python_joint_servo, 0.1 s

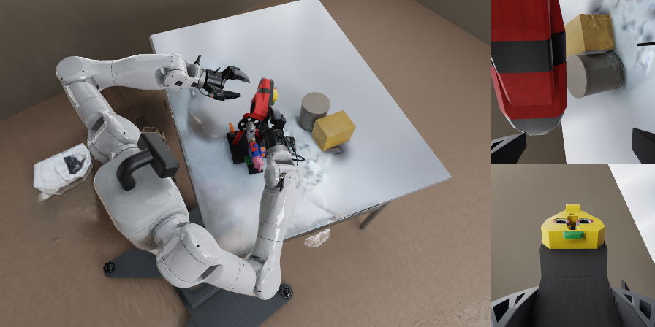R joints -63 -64 59 -108 160 8 -33, 472 86 327, 46 89 1, -37 20 -90, 48. L joints -123 -3 119 -127 -2 11 -31, 480 238 318, 79 -34 -50, -44 24 -86, 83. Camera -6 -449 1199, 30 41 -86, 81 -59 0
right.servo_j([-1.101, -1.123, 1.035, -1.889, 2.801, 0.132, -0.578])
right.gripper.move(0.048)
left.servo_j([-2.139, -0.058, 2.068, -2.220, -0.038, 0.187, -0.549])
left.gripper.move(0.083)

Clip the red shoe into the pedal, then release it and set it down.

right.gripper.move(0.005)
left.servo_j([-2.143, -0.009, 2.057, -2.243, -0.011, 0.227, -0.560])
left.gripper.move(0.084)
